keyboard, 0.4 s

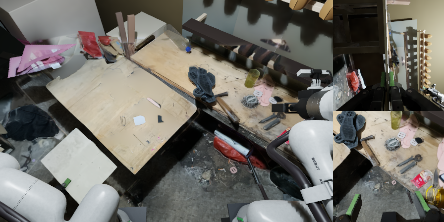R 409 649 362, -3 88 48, 100 4 0, 85. L -507 1051 187, 55 -4 83, -3 -100 -2, 4. Camera 1046, -2 88 48, 100 2 0

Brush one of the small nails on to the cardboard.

L> d13 f16 s5 x4
